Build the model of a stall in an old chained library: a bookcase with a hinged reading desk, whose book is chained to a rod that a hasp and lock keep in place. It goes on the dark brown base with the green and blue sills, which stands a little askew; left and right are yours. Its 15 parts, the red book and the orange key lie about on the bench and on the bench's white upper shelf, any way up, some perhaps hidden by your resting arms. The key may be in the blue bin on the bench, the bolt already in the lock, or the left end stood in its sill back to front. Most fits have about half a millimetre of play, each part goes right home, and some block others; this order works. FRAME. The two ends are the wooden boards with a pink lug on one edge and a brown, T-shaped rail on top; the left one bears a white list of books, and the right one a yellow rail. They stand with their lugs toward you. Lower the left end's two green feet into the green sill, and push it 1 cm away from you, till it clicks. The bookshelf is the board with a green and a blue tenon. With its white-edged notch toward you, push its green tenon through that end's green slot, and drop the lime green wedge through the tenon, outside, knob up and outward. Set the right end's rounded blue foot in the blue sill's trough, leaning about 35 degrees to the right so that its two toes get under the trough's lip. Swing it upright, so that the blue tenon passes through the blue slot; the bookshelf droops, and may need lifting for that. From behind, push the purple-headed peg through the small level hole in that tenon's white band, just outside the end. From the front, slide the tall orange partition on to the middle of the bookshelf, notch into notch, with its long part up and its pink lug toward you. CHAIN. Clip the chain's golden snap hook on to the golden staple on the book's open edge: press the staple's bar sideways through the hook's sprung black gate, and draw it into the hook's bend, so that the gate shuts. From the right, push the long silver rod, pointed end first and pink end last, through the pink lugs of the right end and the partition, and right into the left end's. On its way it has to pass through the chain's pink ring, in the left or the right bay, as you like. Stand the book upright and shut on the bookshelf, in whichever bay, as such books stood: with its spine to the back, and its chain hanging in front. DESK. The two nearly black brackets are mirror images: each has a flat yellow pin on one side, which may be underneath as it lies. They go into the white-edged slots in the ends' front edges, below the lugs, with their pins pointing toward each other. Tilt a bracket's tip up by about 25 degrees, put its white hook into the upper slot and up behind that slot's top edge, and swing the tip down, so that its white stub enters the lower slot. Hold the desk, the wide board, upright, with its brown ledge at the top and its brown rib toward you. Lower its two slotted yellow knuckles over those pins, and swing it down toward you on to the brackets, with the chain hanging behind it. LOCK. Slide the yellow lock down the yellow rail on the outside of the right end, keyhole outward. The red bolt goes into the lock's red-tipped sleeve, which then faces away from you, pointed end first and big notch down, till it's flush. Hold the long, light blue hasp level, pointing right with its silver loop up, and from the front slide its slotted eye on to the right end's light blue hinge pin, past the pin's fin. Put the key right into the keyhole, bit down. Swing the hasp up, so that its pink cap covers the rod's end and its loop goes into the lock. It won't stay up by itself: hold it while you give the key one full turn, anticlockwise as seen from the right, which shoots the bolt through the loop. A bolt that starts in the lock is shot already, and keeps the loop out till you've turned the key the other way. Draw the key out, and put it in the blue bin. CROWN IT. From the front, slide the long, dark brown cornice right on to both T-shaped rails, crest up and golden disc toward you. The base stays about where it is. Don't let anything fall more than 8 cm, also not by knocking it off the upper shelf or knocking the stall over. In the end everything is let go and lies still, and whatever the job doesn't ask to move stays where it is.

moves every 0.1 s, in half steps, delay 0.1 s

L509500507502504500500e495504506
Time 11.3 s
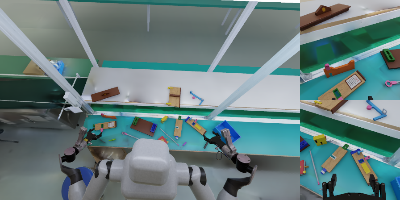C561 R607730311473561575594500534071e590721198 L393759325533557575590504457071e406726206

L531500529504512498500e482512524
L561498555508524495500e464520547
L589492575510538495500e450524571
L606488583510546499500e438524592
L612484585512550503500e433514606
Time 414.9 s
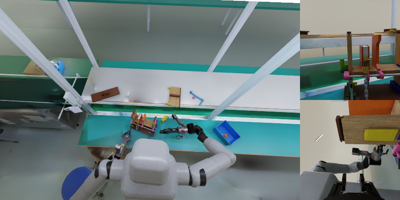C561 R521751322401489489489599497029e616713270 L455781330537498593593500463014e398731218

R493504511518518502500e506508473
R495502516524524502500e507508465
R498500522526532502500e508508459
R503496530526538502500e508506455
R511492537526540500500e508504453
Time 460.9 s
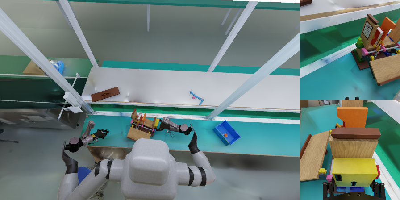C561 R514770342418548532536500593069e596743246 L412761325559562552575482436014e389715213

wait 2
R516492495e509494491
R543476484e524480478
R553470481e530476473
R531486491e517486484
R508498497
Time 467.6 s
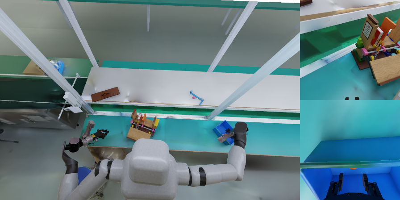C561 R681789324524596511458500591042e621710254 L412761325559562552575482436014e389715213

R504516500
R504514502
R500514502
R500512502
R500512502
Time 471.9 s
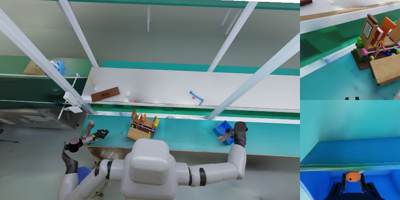C561 R681790325523597511457500590029e622707256 L412761325559562552575482436014e389715213

R500468496
R500468496
R498468496
R498468496
R500478496
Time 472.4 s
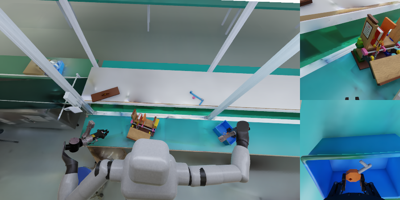C561 R680783324523597511458500591029e624703252 L412761325559562552575482436014e389715213

R500478496
R498474496
R500468496
R498468496
R498468496
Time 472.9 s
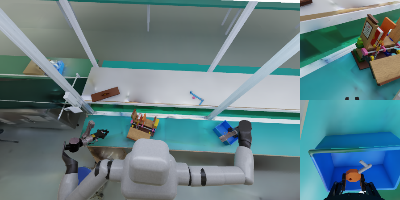C561 R679777324523597511458500591029e625698250 L412761325559562552575482436014e389715213

R498468496
R500478498
R500478496
R496474496
R500468496
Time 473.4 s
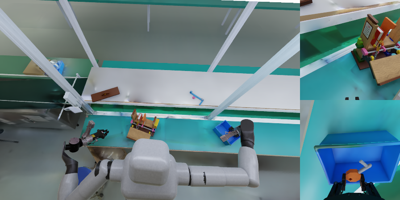C561 R677771323523597511458500591029e626691248 L412761325559562552575482436014e389715213

R498468498
R498468496
R497470494
R499480494e500482498
R502492496e500502498
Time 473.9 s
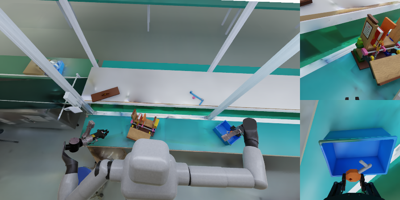C561 R676764322524597511458500591029e626681247 L412761325559562552575482436014e389715213

R499494506
R500496504
R500498502
hold
R469516513501494508490e500512502
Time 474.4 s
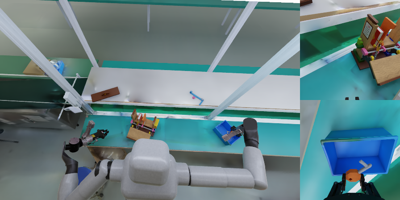C561 R676763322524597511458500591029e626682247 L412761325559562552575482436014e389715213

R383558536500480526490e501532506
R270600552502462550490e499556510
R177606548504448568490e495576508
R294564514500468544490e496550502
R277536497502468548490e492554501
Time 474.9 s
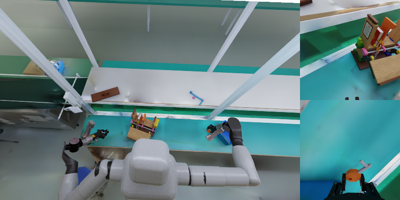C561 R630780331485598514439480576029e626693248 L412761325559562552575482436014e389715213

R194510485508456568490e486572495
R281506479504468548490e488554497
R325482469504476542490e488546495
R308458462504472550490e483550493
R346464461503478540490e485542493
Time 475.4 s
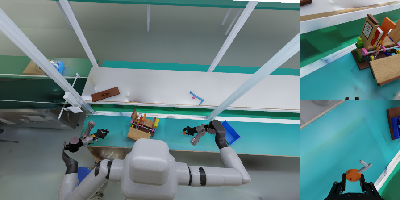C561 R573780327441580507436447556029e623705247 L412761325559562552575482436014e389715213

R444484485501492514490e494516495
R490496495
hold
hold
hold
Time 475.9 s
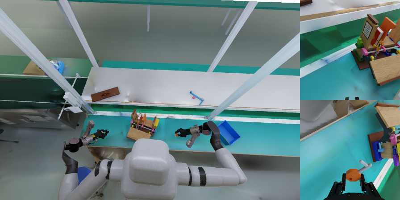C561 R559777323431573504439440551029e621712247 L412761325559562552575482436014e389715213

R474502496502498504490e496512498
R404500484505490514490e480544502
R323484469508482525490e460580507
R270454460513476535490e443600513
R265424454519476538490e431600518
R302410457519480534490e433582518
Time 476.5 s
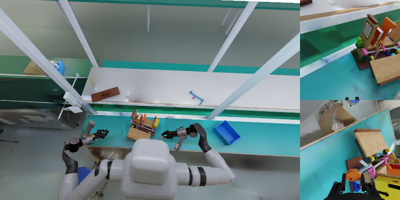C561 R523772317419559499446425539029e613725248 L412761325559562552575482436014e389715213

R373428469514486525490e453552514
R449466488507494509490e481520508
R490492499
hold
hold
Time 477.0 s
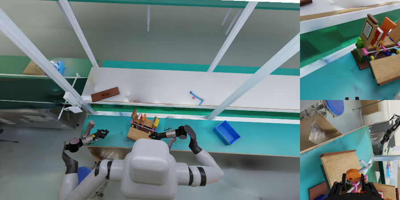C561 R501761312412547497454416528029e605735251 L412761325559562552575482436014e389715213

hold
L500500500500500500507
L502500500500500500507
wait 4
L504498502e500502500
L517498507504504496500e501506506
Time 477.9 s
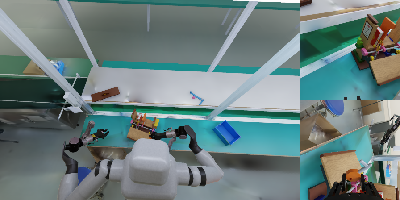C561 R501760312412547497454416528029e605735251 L413761325559562552575482436020e389715213

L535494513507510491500e499514512
L550490520511514489500e498522520
L567484526515518487500e496528528
L581478529517522482500e495532537
L593472528520526480500e496534543
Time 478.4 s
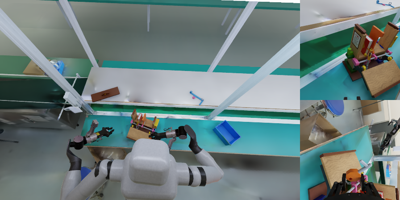C561 R501760312412547497454416528029e605735251 L425759329570551550566482427020e389720218

L603466527522528478500e496536549
L610458523524532478500e495536557
L614452516526534478500e495534563
L615448508528536477500e496530569
L614446498528540479500e494526575
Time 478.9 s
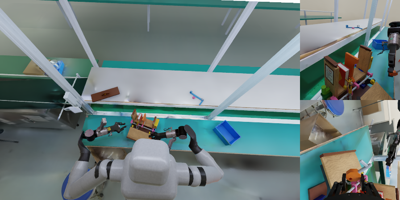C561 R501760312412547497454416528029e605735251 L453749334590526535539489409020e388728232

L609446488529540481500e495522579
L605446481529540481500e495514581
L596452470529542483500e495508583
L585458462529542487500e495500583
L573464458527540490500e495492581
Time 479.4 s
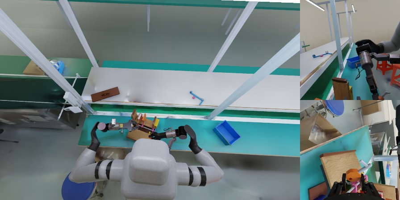C561 R501760312412547497454416528029e605735251 L480736328600504503503511401020e387732251

L562470454525538492500e495486577
L550480453526536494500e494480575
L538488455524534494500e494474571
L526496456522532496500e496470565
L516502458520530500500e495468559
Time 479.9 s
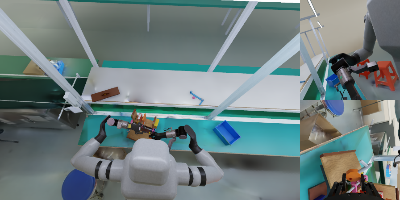C561 R501760312412547497454416528029e605735251 L494730316596499471473533410020e385728270

L507506465518526500500e495466553
L500510472518524500500e496466547
L496514474516520503500e495466541
L492512481512516503500e495466533
L489512485510514503500e496470526
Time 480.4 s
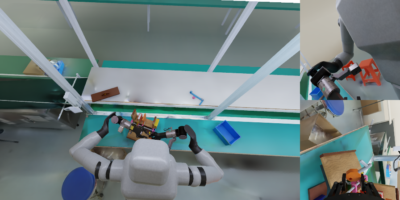C561 R501760312412547497454416528029e605735251 L496732306587505450454546424020e384720281

L489512489510512503500e498474522
L489508493508510501500e497478516
L490506497504506502500e497484512
L494506501e499490506
L496502500e498496502
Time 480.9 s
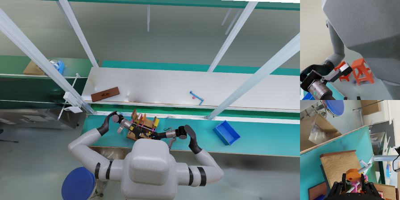C561 R501760312412547497454416528029e605735251 L493734304582509443447550431020e384715286

hold
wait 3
L502498500502502500500e503500506
L510496497504506500500e507496515
L521494492506510499500e513490531
L529494487508514501500e520480544
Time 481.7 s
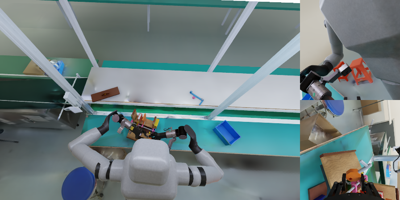C561 R501760312412547497454416528029e605735251 L494734303581510442445551434020e384714289

L533496483510518503500e525470556
L533498483513520507500e529460562
L529504481515522511500e532448565
L521512484517522515500e536434565
L511520489518522519500e535424559
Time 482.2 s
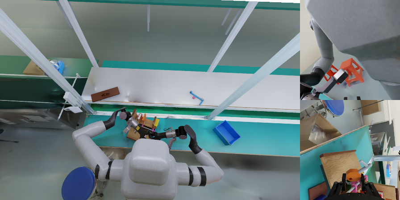C561 R501760312412547497454416528029e605735251 L502734298569520431433553449020e391704302

L500524496520520522500e537416551
L490526503520516524500e534412541
L481528512520512524500e531412529
L475528518518508523500e528418520
L476524520516506521500e525428512
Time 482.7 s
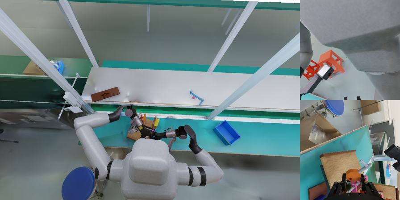C561 R501760312412547497454416528029e605735251 L500740298553543427417545467020e399684313

L478518520514504517500e519446506
L485510515509502511500e510466503
L493504507504500504500e504486500
hold
hold
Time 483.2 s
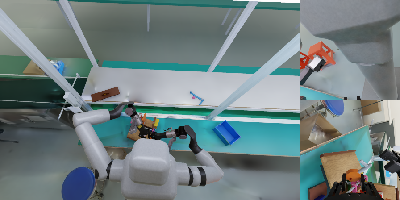C561 R501760312412547497454416528029e605735251 L497743301547553430413540472020e403674315

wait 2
L501512512e513500507
L503532532e530502519
L501538538e536502521
L500522520e521504512
L500508504
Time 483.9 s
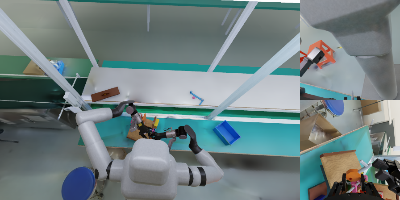C561 R501760312412547497454416528029e605735251 L497748306547554430413540472020e407674317

hold
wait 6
L509510487e504504504
L525528462e506516505
L526532450500502498500e507522507
L513514469e504512504
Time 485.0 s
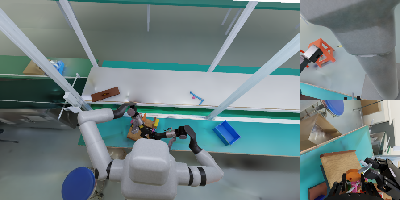C561 R501760312412547497454416528029e605735251 L500752303547554431413540472020e408676318

L503502490
hold
hold
hold
L502502496500500500480
L503502494500500500480
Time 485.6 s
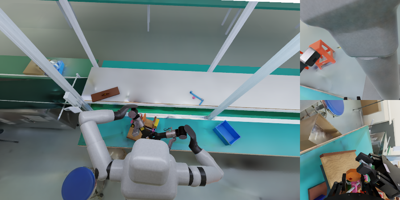C561 R501760312412547497454416528029e605735251 L501753300547554430413541472015e408677318

L502502496500500500489
L502500496498500500495
L502500496498500500495
L502500498500500500495
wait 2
R500500500500500500519
R500500500500500500519
R500500500500500500516
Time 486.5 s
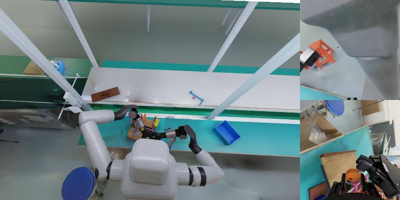C561 R501761312412548497454416528037e605735251 L501754300547554430413541472006e408677318

hold
hold
hold
R522492500e516484497
R560470503e541454490
R569466504e547446488
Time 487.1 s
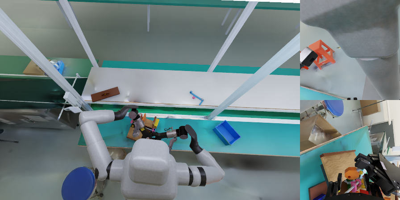C561 R504758312412547496454416529047e606734250 L501754299547554430413541472006e408677318

R538484503e526470494
R512500499
hold
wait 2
R502500502498502500500e500500496
R507494509492510505500e499500488
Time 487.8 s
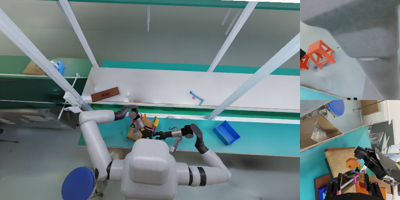C561 R511755313412547497454416529047e612728248 L502754299547554430413541472006e408677318

R514490519483522510500e500500474
R522488526475532514500e499500462
R535488533467540517500e498498450
R551492538460548520500e497494442
R570500542456552520500e498488434
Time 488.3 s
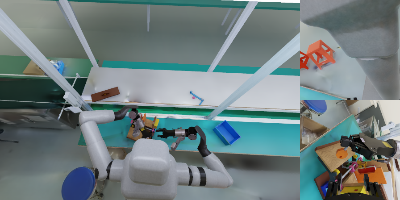C561 R517751319408537512475421556047e612727240 L501754299547554430413541472006e408677318

R588510541451556518500e498480430
R605518535447560517500e497472424
R619524524445562517500e497464422
R629532511445560517500e495456424
R634538496447558515500e496450430
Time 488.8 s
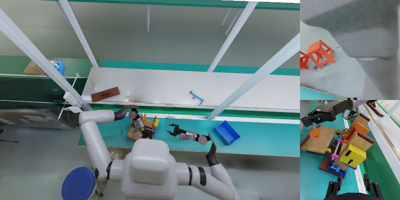C561 R542753329417534544527455585047e611720223 L501754299547554430413541472006e408677318

R635538486447556511500e496442436
R628534473449550510500e497438444
R617528464453546508500e498438454
R607526459457540508500e499438460
R591518456462534507500e497442470
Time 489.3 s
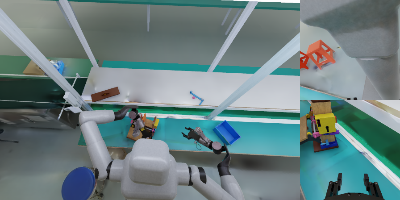C561 R574760325437550560568498573047e611706209 L501754299547554430413541472006e408677318

R575512459466530505500e498448476
R557506465472522502500e498456482
R540504472480514502500e499468490
R523502484490508501500e499480494
R509502493e500492496
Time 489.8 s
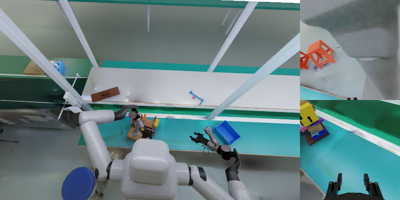C561 R589761317447562558581517556047e610696204 L501754299547554430413541472006e408677318

hold
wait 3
Le502500500
L502502502502502500494e502500502
L504506504506502497494e502502502
L508510503510502495494e502504502
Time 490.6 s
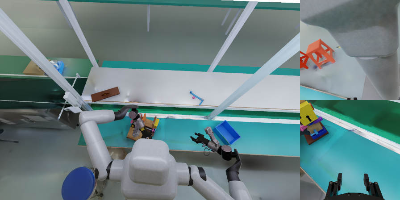C561 R590762316448562558582517555047e610695204 L501754300547555431413541473006e408678318

L508512501511504493494e502506502
L510512501511506491494e502508502
L514514503513506491494e502508502
L516514505517506488494e502508502
L518514504519508486494e502508502
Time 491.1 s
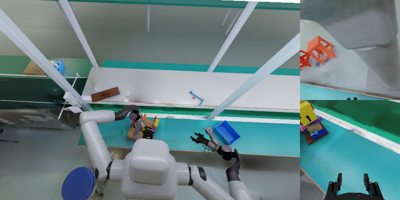C561 R590762316448562558582517555047e610695204 L504758303548560437415550483006e408679318

L520512504519510486494e502510502
L522510502521512484494e504512502
L524508500522514480494e504512502
L524506498520516480494e504512502
L524502498520518480494e504512504
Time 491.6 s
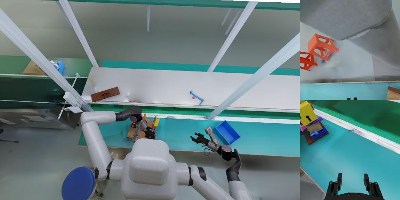C561 R590762316448562558582517555047e610695204 L509762305552566445423563503006e409681319

L526500494520518478494e504512502
L525498490520520476494e502512502
L523496486520522476494e504514502
L523494484520524478495e504514502
L520492480518526478494e504514502
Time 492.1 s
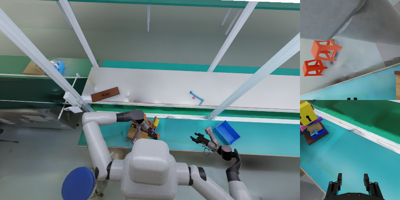C561 R590762316448562558582517555047e610695204 L514763305556566450440574531006e409684319

L518490476516526479494e504514502
L512492475516528479495e502514502
L510492473516528481495e502512502
L506492473515528483495e504512502
L502494472513530483494e504514502
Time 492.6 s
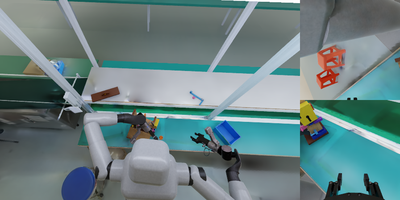C561 R590762316448562558582517555047e610695204 L517761301555565448465575556006e410687319

L500496472513528485495e504514502
L498496472513528487495e502512500
L494496472511528487494e502512500
L492500475509526489494e502510500
L490502477509524493494e502510500
